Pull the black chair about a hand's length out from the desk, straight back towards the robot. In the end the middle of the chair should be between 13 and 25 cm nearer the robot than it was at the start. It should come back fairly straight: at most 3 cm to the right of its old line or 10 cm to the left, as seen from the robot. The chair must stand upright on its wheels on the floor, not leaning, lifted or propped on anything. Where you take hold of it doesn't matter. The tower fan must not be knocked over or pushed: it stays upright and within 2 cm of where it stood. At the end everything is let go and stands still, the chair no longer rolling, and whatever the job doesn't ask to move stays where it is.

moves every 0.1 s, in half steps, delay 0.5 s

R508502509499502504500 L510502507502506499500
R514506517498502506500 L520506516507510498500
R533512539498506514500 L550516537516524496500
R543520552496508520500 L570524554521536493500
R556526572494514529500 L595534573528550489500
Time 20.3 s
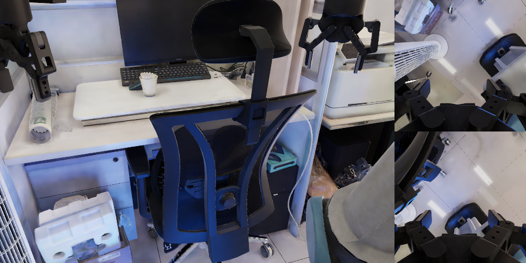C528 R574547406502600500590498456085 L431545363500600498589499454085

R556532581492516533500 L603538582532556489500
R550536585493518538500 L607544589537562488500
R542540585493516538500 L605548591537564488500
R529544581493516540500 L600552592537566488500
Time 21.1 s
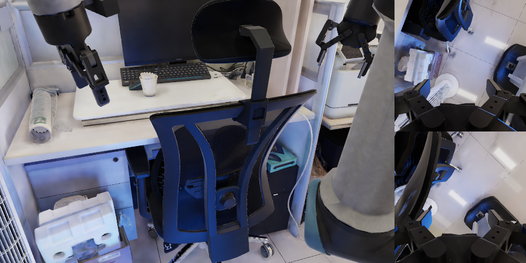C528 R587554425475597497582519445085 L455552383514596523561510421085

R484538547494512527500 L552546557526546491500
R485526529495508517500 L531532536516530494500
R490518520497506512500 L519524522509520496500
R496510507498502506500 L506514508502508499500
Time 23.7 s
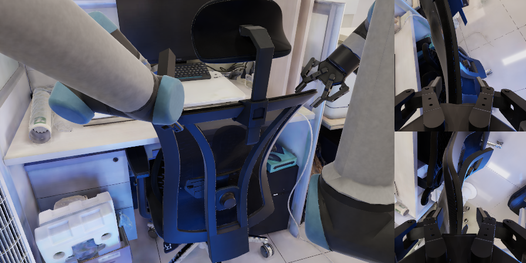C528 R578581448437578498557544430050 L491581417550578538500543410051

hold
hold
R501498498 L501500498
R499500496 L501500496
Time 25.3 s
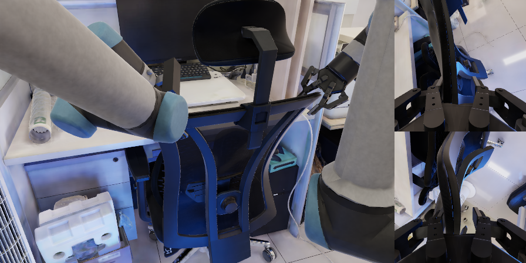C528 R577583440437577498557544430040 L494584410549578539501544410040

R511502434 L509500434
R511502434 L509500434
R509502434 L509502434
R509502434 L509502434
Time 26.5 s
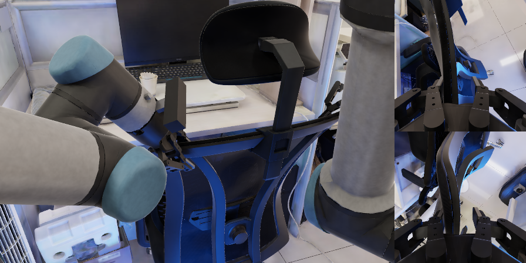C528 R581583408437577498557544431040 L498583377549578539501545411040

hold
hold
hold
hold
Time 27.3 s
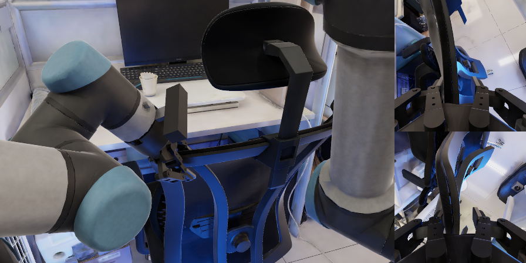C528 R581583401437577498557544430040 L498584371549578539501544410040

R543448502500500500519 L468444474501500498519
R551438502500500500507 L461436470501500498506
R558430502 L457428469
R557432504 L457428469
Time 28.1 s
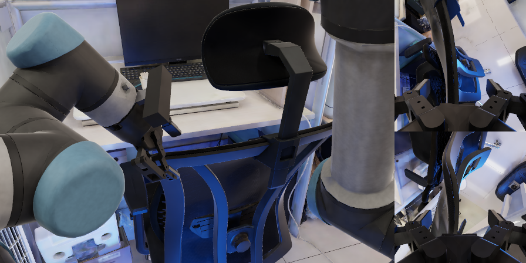C528 R590573401437577497557544430085 L492573366549578538501544410085

hold
hold
hold
hold
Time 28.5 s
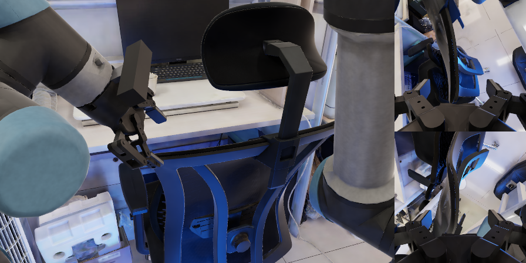C528 R597564402437577497557544430085 L486565361549578538501544410085

hold
hold
hold
hold
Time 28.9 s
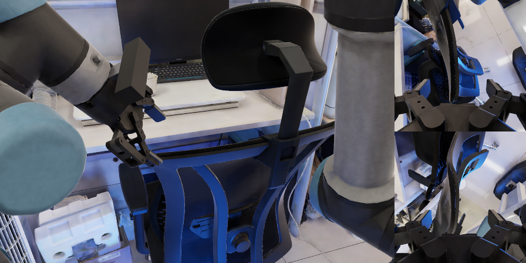C528 R597564402437578497557544430085 L486564361549578538501544410085

hold
hold
hold
hold
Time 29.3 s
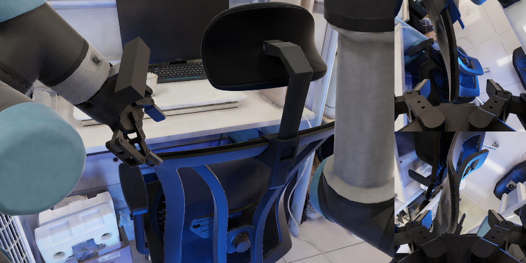C528 R597564402437577497557544430085 L486564361550578538501544410085

hold
hold
hold
hold
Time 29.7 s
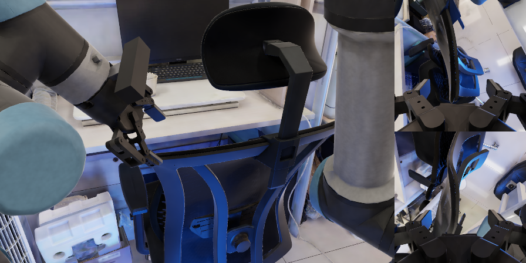C528 R597564402437577497557544430085 L486564361550578538501544410085

done
